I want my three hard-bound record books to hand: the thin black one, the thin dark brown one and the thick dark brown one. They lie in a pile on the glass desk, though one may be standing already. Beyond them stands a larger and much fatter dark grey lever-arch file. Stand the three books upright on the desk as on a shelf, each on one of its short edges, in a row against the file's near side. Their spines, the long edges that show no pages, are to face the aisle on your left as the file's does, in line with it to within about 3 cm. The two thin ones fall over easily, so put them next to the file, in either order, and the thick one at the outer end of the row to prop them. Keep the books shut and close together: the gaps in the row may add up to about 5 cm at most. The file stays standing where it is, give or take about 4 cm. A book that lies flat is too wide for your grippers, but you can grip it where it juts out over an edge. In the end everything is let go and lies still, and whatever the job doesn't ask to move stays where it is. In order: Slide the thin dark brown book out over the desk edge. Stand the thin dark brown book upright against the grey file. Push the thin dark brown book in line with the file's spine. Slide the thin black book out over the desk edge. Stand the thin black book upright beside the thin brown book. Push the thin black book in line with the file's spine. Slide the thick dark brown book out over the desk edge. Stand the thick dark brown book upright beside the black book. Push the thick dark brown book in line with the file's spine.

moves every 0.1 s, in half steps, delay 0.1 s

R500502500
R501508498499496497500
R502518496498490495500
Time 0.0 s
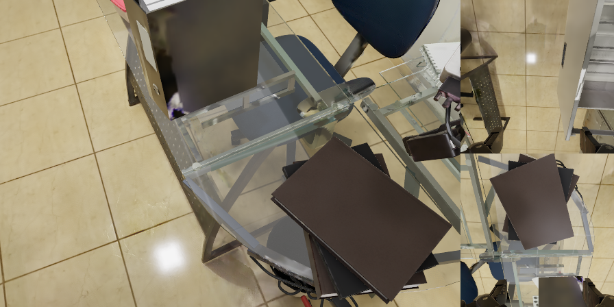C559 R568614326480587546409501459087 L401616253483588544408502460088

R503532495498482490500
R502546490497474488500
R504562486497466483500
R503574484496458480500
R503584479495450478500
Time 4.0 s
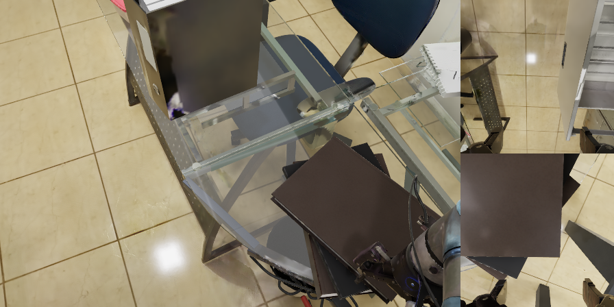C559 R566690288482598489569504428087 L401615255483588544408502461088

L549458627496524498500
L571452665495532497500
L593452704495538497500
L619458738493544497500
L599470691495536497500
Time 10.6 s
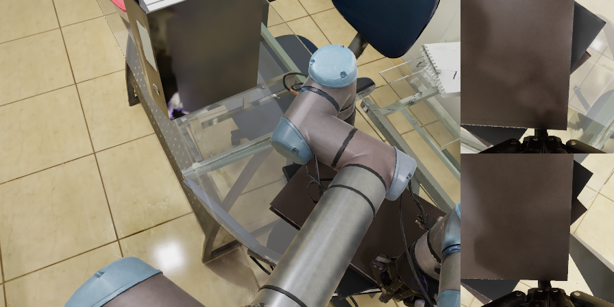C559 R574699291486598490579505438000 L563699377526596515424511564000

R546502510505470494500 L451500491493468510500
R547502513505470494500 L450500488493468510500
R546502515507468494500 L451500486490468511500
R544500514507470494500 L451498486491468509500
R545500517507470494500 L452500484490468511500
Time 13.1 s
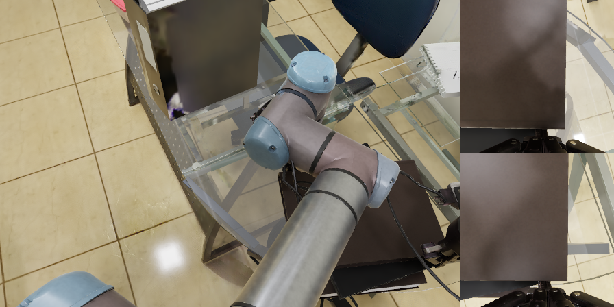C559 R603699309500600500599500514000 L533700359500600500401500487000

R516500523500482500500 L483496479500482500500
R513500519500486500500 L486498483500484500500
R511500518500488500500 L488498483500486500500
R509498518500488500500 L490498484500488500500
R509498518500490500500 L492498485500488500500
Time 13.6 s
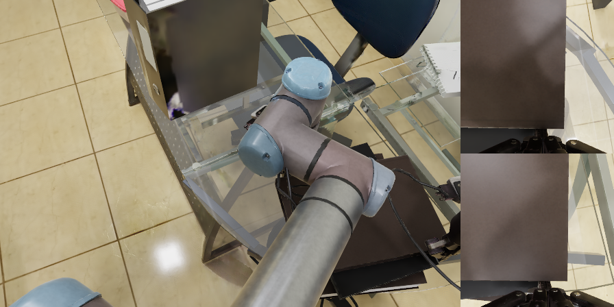C559 R605699312500600500598500521000 L531700356500600500402500479000

R508498517500490500500 L491498487500490500500
R508500515500490500500 L492496488500490500500
R507500514500490500500 L494496489501490498500
R506500511500492500500 L494496489501492498500
R506500511500492500500 L495496491501492498500
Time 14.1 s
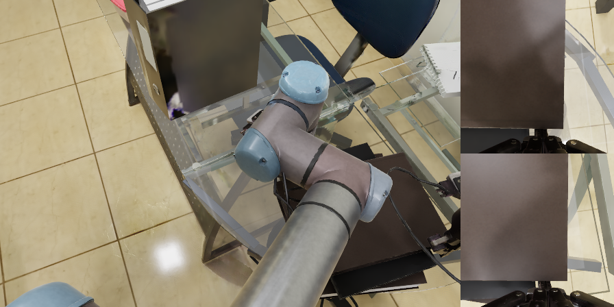C559 R606699314500600499596500527000 L530700354500600500404500473000

R504500511500494500500 L495498491500494500500
R504500511500494500500 L497498492500494500500
R505498509 L497498492500494500500
R505498509502494501500 L496498494500494500500
R505498509503494499500 L497496492500494500500
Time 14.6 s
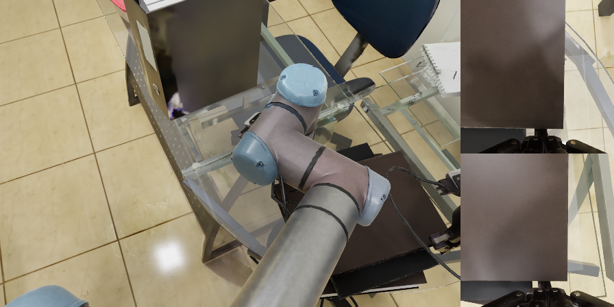C559 R607699315500600499596500530000 L529700353500600500405500470000

R505500509503494499500 L497496492
R505500509 L497496492500494500500
R505500509500494500500 L497496492
R503500508 L497498492500494500500
R503500508 L496498494
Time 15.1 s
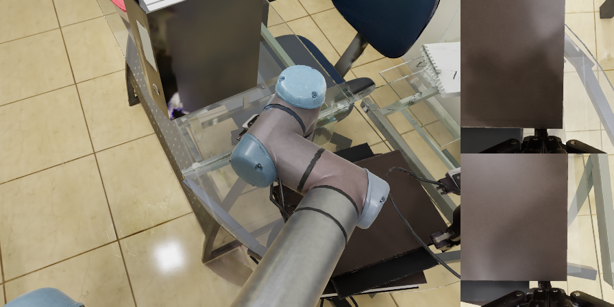C559 R607699316500600500595500532000 L528700352500600499405500468000

R501500507 L498498495
R500500504 L499498497
hold
hold
hold
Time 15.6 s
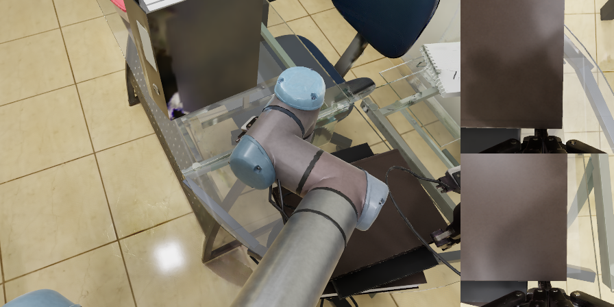C559 R608699317500600500594500533000 L528700351500600499406500466000

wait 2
R503500512500490500500 L496498489501492498500
R507500523500482500500 L492498479500484500500
R511500534500476500500 L488500468500476500500
R513500539500474500500 L486500465500474500500
R511500543500472500500 L485500462500472500500
R508500545500470500500 L484500459500470500500
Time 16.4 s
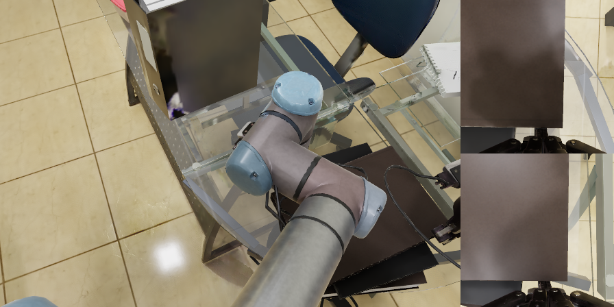C559 R609699321500600500590500543000 L526699348500600500410500457000

R507500547500470500500 L484502459500470500500
R505500546500470500500 L484502458500470500500
R502500547500470500500 L486502458500470500500
R500500548500470500500 L486502458500470500500
R497500549502470501500 L486502458498470499500
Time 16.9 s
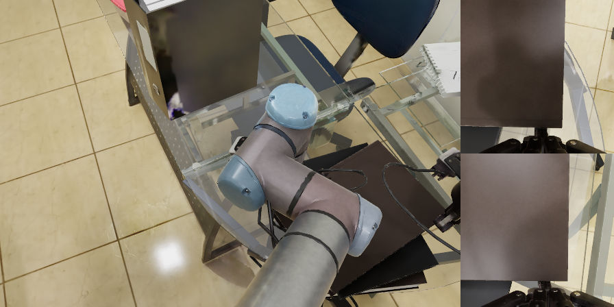C559 R610699327500600499583500555000 L524699342500600500417500445000

R497500549502470501500 L486502458498470499500
R498500539502478501500 L490502469498478499500
R496500538500478500500 L491500467498478499500
R491500538500478500500 L491500467497478497500
R490500541500476500500 L490502464495476496500
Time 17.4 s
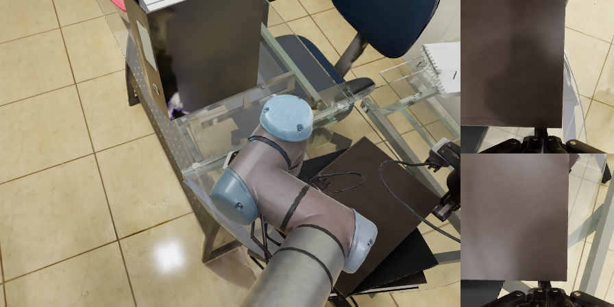C559 R609699335500600500574500567000 L522699336501600499426500433000

R486500544500474500500 L491502463494474495500
R489500537500478500500 L492502470495478496500
R488500536500476500500 L492502470495478496500
R485500537500476500500 L491502467496476494500
R482500538500474500500 L492500465496474494500
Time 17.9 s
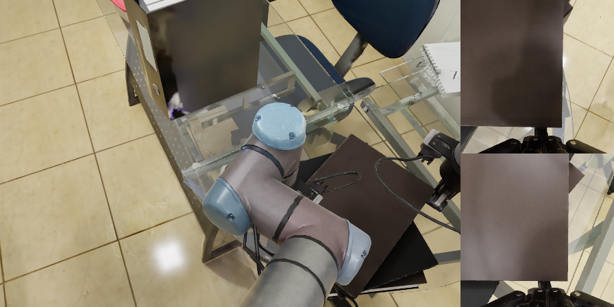C559 R607699340500600500566500575000 L521699331503600497434500425000

R479500541500474500500 L491500463494472493500
R481500535500478500500 L493500468496478494500
R480500535500478500500 L493502468496478494500
R478500534500476500500 L494502466496476494500
R475500535500474500500 L494502464496474494500
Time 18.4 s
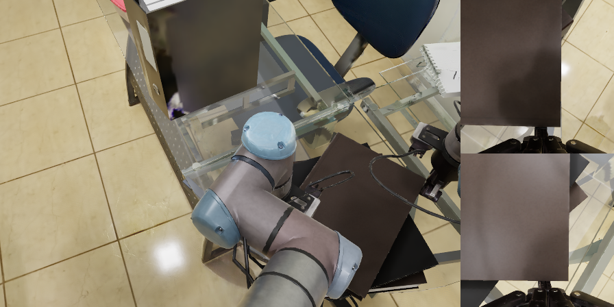C559 R604699346500600500555500584000 L520699326507600496445500417000

R473500538500474500500 L495502463494474493500
R476500533500478500500 L495502467496478494500
R476502533500478500500 L497502468496476494500
R474502532500476500500 L498502466496476494500
R471502533500474500500 L499502464496474494500
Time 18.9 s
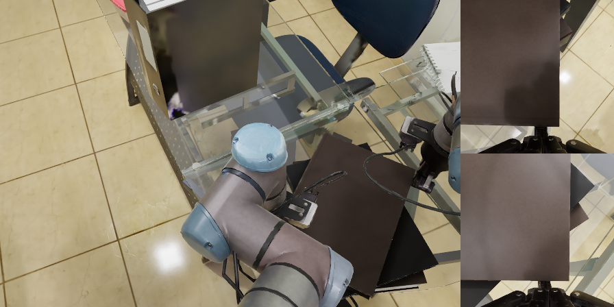C559 R601699352500600500544500590000 L520699321511599495456500410000

R469500534500474500500 L500502462497474492500
R473500529500478500500 L502500468496478494500
R471500529500478500500 L504500467497478492500
R469500528500476500500 L504500467497476492500
R467500529500474500500 L506502463497474492500
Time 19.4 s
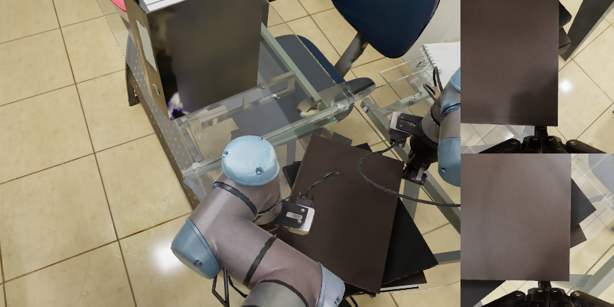C559 R596699357500600500532500595000 L520699315515599495468500405000

R464502530500472500500 L507502461497474492500
R469502525500476500500 L506502468499478493500
R467502524500476500500 L508502468499478493500
R465502523500476500500 L509502467499476493500
R462500524500476500500 L510500465497474492500
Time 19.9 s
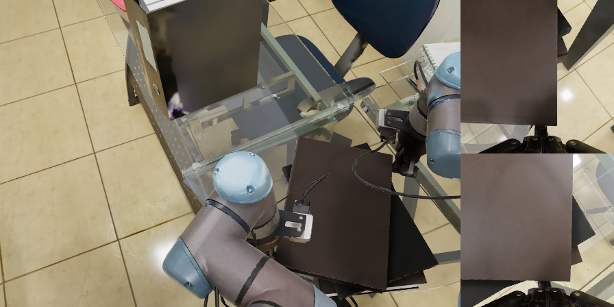C559 R592699361500600500519500598000 L521699310520598496480500402000

R461500526500474500500 L512500464498474490500
R466500522500478500500 L510500469499478493500
R467500520500478500500 L512502468499478493500
R463500518500476500500 L512502468499476493500
R460502519498474499500 L516502466500474491500
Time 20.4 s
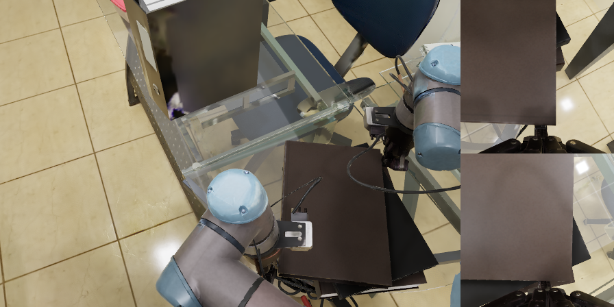C559 R586699364500600501507499600000 L522699305524597498493500400000

R458502520498474499500 L516502466500474491500
R464502516498478499500 L514500469500478491500
R462502515500478500500 L516500470500478491500
R463500514500476500500 L518500471500476491500
R458500514499474502500 L519502469502474492500
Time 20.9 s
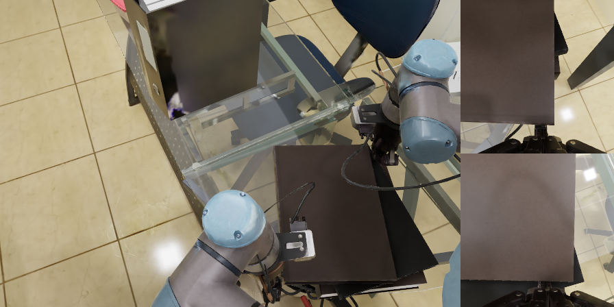C559 R580699367500600500494500600000 L525699300529596502506500400000

R456500515499474502500 L521502468502474492500
R461500513499478502500 L517502473501478494500
R477498507500484500500 L502494481503484495500
R492496503500490500500 L486488487504492495500
R505492498 L475482493505496498500
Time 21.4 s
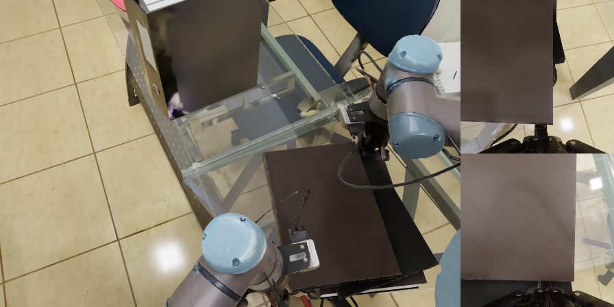C559 R575699369500600500484500599000 L527699297532595506517500401000

R512490497 L464480497505500498500
R518488495 L459478499507500499500
R520486494 L458476500507502499500
R522486495 L456476499507502499500
R522486495 L456476499507504499500
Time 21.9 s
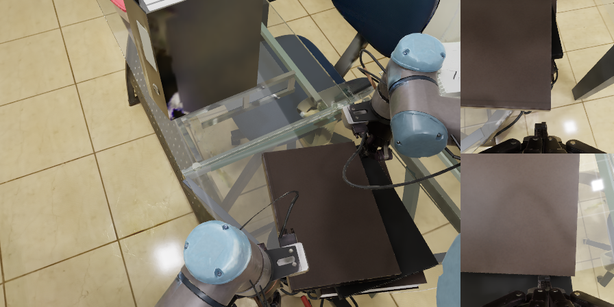C559 R577698369500600500482500598000 L522696296533594509517504402000

R518490495 L464480501507502499500
R540468466500496500540 L434460509520508496540
R563444436500490500540 L404440517534512494540
R586424410500486500540 L375420532546518491540
R601410392500482500540 L355408545555520490540
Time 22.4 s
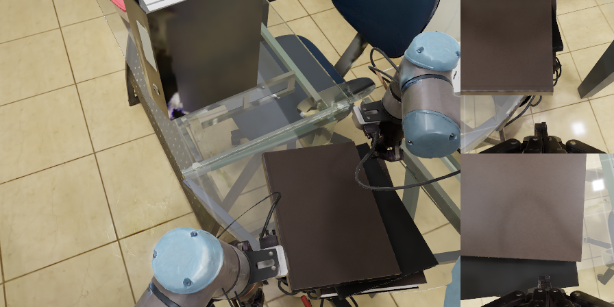C559 R583693364500600500479500598008 L512689297536592517513513402013

R580428414500486500540 L385426539545516492540
R561444431500488500540 L413446530536512494529
R542462451500492500540 L443464522523508498517
R529472465500494500540 L461476517516506499517
R524478472500496500540 L474484514513506500508
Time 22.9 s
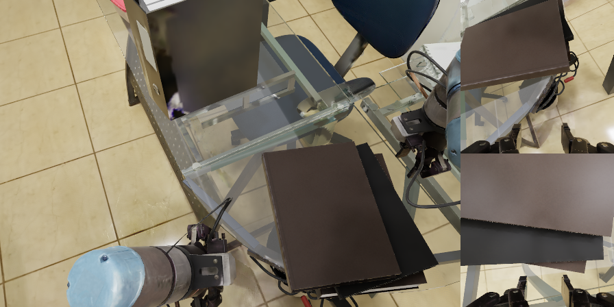C559 R593683353500600500473500596054 L498680302541585532507532406057

R520482476500498500533 L479486512512504499500
R518484480500498500518 L482490511510504498500
R516486481500498500508 L484490510510504498500
R515488483500498500506 L485492508507502499500
R514490484 L487494509507502499500
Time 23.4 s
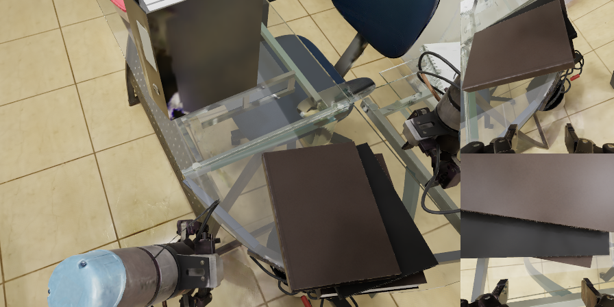C559 R596681350500600500471500596087 L495678303542583536506537407058

R513490486 L488494508504502500500
R510492487 L490494508504502500500
R510492489 L490496507
R510494489 L490496507504502500500
R507494490500498500500 L493496506
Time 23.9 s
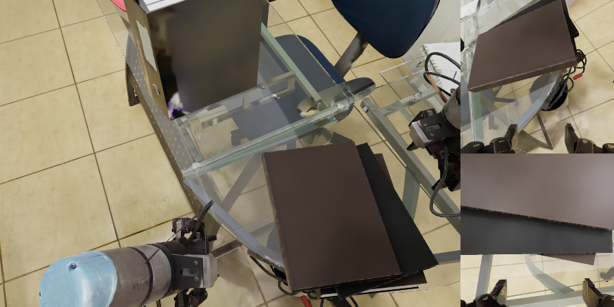C559 R597679349500600500471500596087 L493677304543582538505539408058

R507494490 L493496506
R506494492 L494496504504502500500
R506494492 L494498504
R506496492 L494498504
R506496492 L494498504
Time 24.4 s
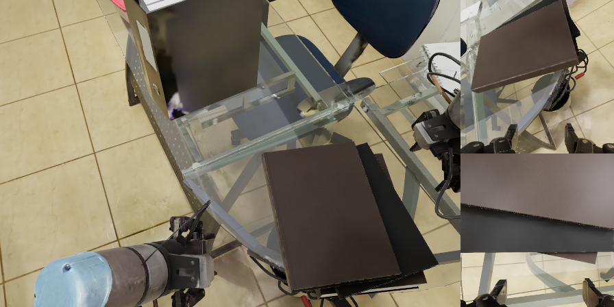C559 R598679348500600500470500595087 L493676305543581539504541409058

R506496492 L494498504503502499500
R506496492 L494498504
R506496492 L493498506
R506496492 L494498504503500499500
R505496494500498500500 L494500504
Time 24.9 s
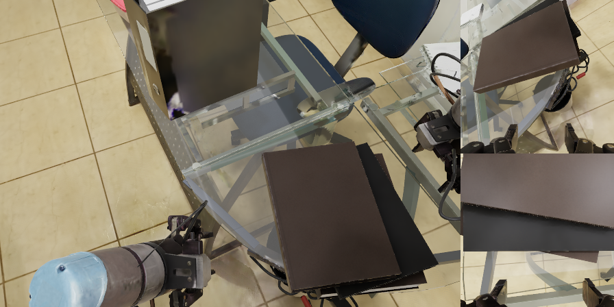C559 R599678347500600500470500595087 L492675305544581540504542409058

R505496494 L494500504504500500500
R504496495 L494500504
R503498495 L497502503
R502498496 L497502503
hold
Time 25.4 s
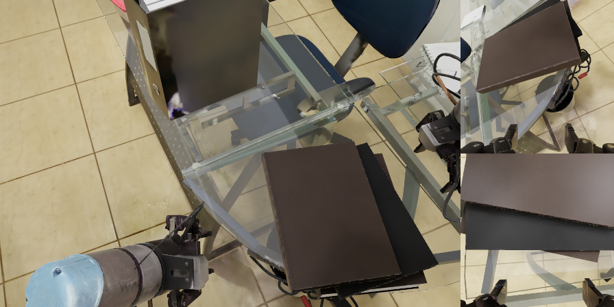C559 R599678346500600500469500595087 L491675306544580541504544410058

hold
hold
hold
hold
hold
hold
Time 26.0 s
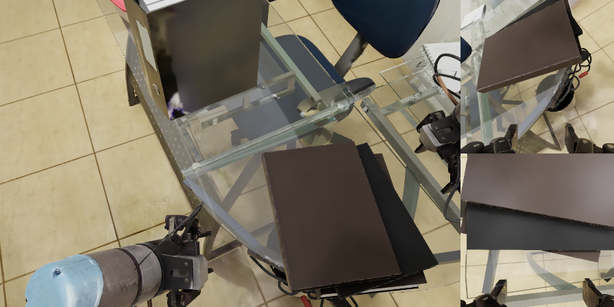C559 R600677346500600500469500595087 L491676306544580541504544410058

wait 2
L503498503
L508498510503504499500
L519500526508506497500
L531498543516510494500
L543500560522514490500
L552500573529516489500
L561504583536520488500
L566506590542522486500
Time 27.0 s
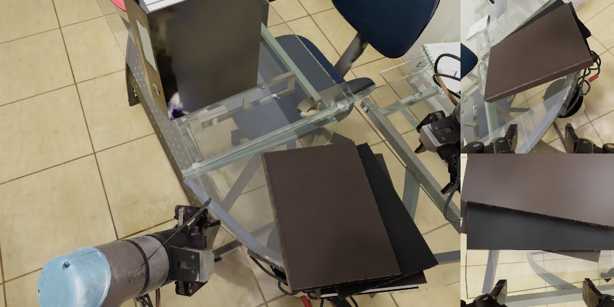C559 R600677346500600500469500595087 L496676313549575545501551414058

L570512592546526486500
L572516591552526487500
L571522584555528486500
L568528576559528488500
L564534563561528487500
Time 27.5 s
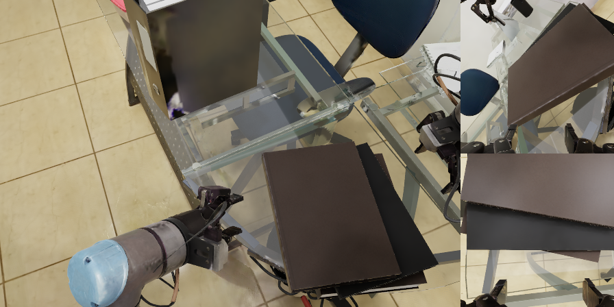C559 R600677346500600500469500595087 L507678328561557555494573432058

L557540548565528488500
L550546534564528490500
L543550518564526490500
L534554503563524492500
L527556490561522493500
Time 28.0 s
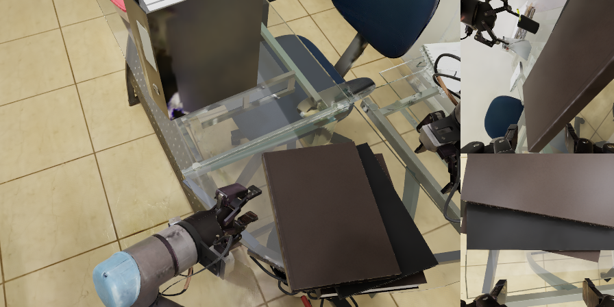C559 R600677346500600500469500595087 L515685334572533560491591460058

L521556479557520496500
L513556471553516496500
L509552467548514496500
L505546465541512497500
L504538469534510498500
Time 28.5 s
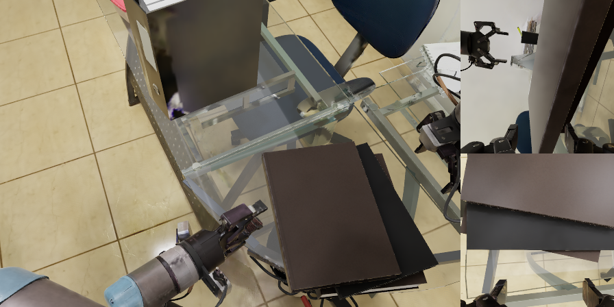C559 R600677346500600500469500595087 L518693330578514560491599488058

L500526476525506498500
L501516483516504499500
L500510491509502500500
L500504496
hold
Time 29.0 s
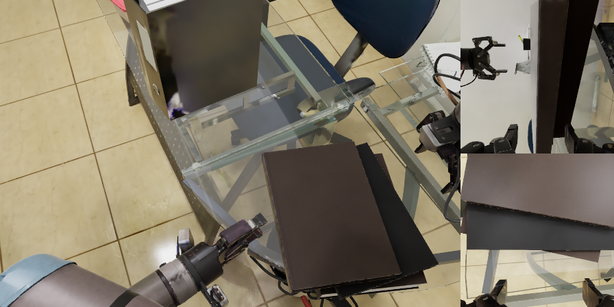C559 R600677346500600500469500595087 L518696327580508559491600498058

hold
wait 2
L511500505
L523502508
L533504513
L538504513
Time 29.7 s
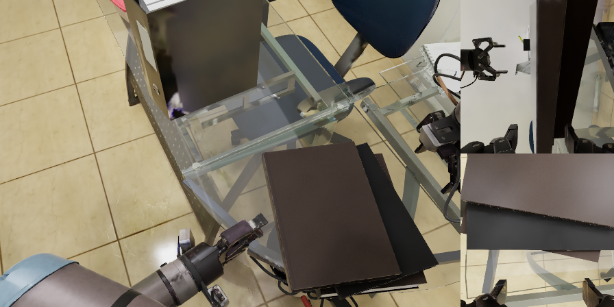C559 R600677346500600500469500595087 L519697328580507559491600499058

L541504517
L543504518
L544504518
L547504517
L547504517
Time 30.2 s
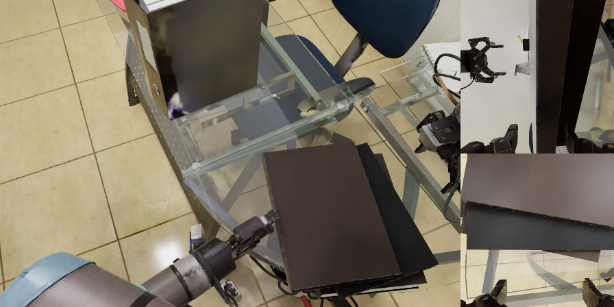C559 R600677346500600500469500595087 L525697330580507559491600499058

L547502517
L547502517
L544502518
L533502513498500499460
L523500508498500499460
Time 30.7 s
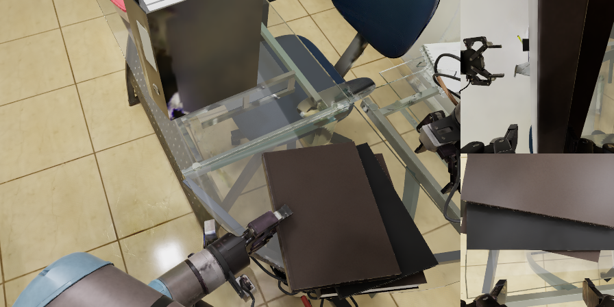C559 R600677346500600500469500595087 L532697333580507559491600499058

L514496504498500499460
L508492502
L506488501500500500460
L504484500500500500470
L504472502500500500470
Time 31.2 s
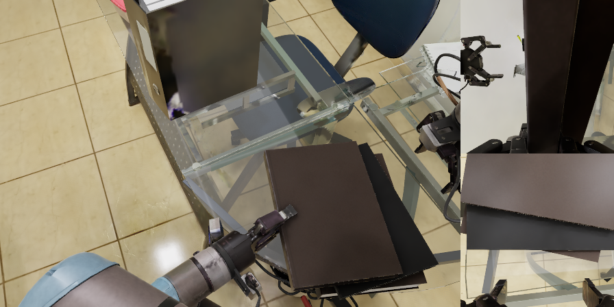C559 R600677346500600500469500595087 L534697334580508559491600499030

L502466501500500500470
L502440501
L502416501
L503426499
L503442499
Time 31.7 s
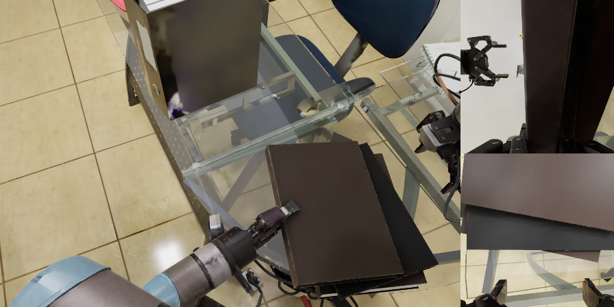C559 R600677346500600500469500595087 L534690334580508559491600498030

L501462498
L501476498
L501484498
L500490500
L500494500
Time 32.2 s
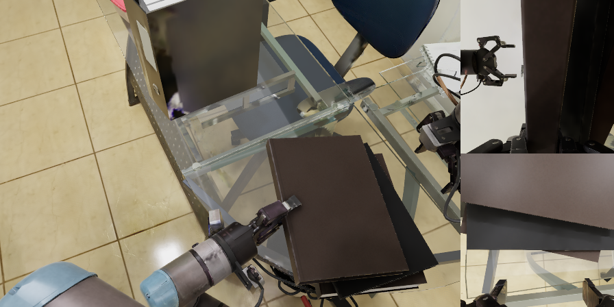C559 R600677346500600500469500595087 L534686334580508559491600499030

hold
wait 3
L470508521499494497490
L393520569495480491490
L285538621493462481490
L300536612492464483490
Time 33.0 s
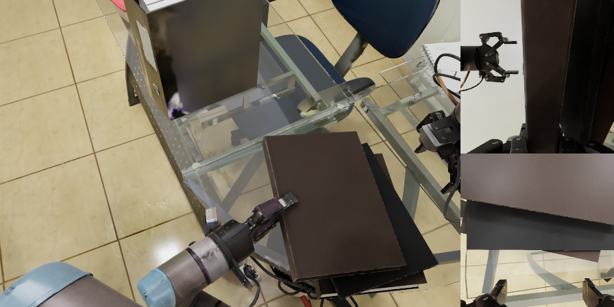C559 R600677346500600500469500595087 L527686338578507563494600497030

L226548629491454476490
L290538592493466481490
L253544590494462480490
L280538570495466482490
L331530550497474488490
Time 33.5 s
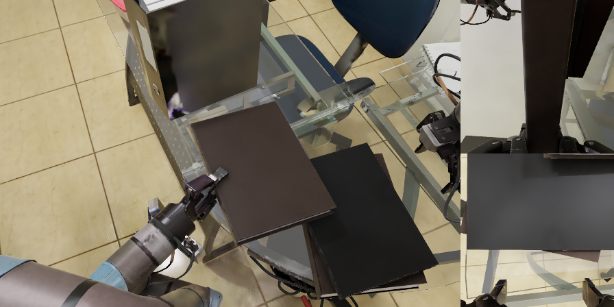C559 R600677346500600500469500595087 L495692354565502576504600494030

L386520531497482492490
L438512515500490496490
L470508508
L485506504
L493504501
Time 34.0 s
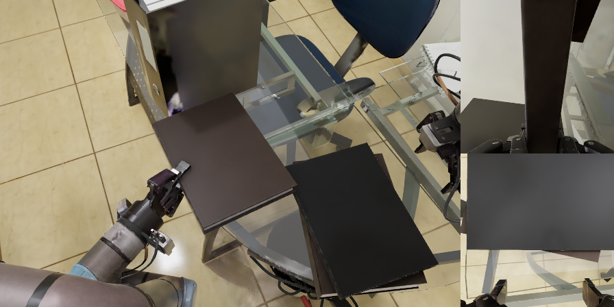C559 R600677346500600500469500595087 L478695359558500582509599493030

L496502500
hold
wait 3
L502512501495502497490
L501524503491502496490
L500536504487502494490
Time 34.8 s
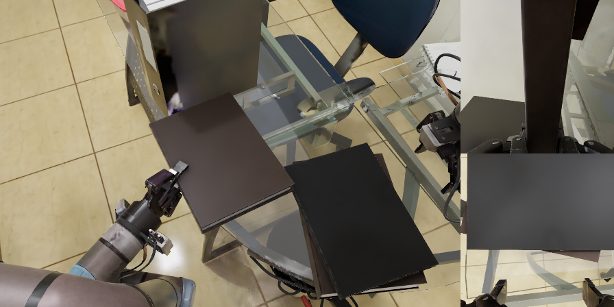C559 R600677346500600500469500595087 L477695359557500582510599493030

L499544506484500492490
L497548505484500492490
L497550505482500492490
L494518513471500487490
L491486520460500481490
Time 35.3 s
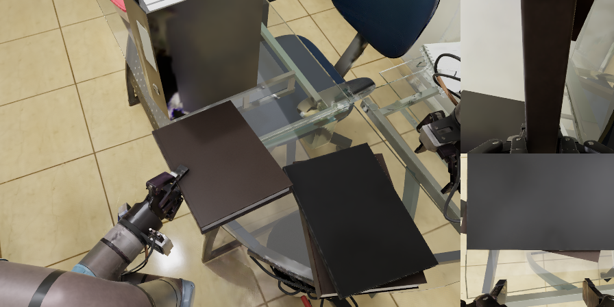C559 R600677346500600500469500595087 L477702360558505582514598484030

L487456527450500475490
L483432532445500472490
L480426539441500470490
L478424543439500470490
L474426547439500470490
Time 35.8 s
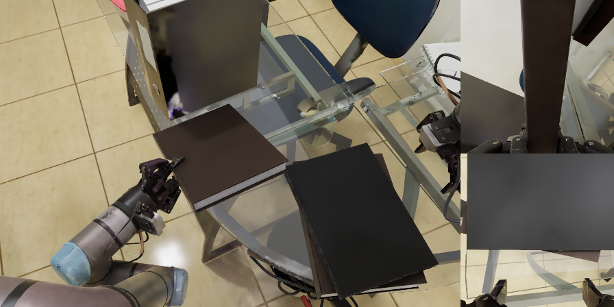C559 R600677346500600500469500595087 L474695364559519578527587459030

L471428553440500468490
L469430556440500468490
L467434562440500468490
L471444557445500472490
L474454552452500475490
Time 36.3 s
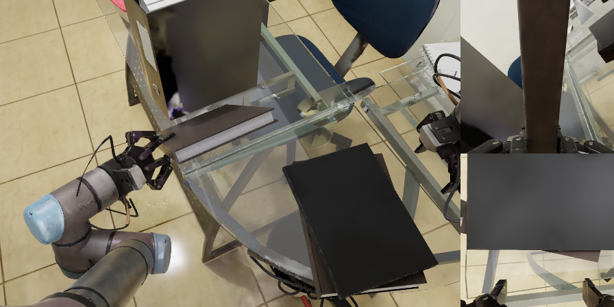C559 R600677346500600500469500595087 L470687372563532571538567436030

L477462545459500479490
L480470539465500481490
L481474537468500483490
L480478539472500485490
L480480539472500485490
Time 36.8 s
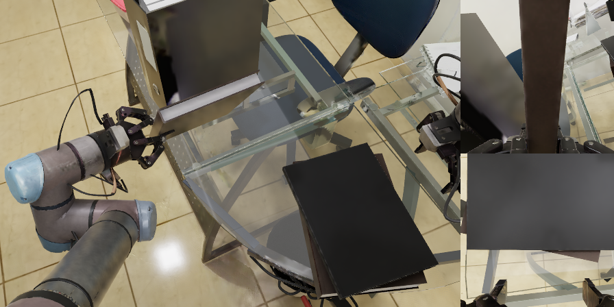C559 R600677346500600500469500595087 L467681380567540563545546423030

L479484541474500486490
L481490537475500488490
L481492537475500488490
L481494537475500488490
L480496539473500487490
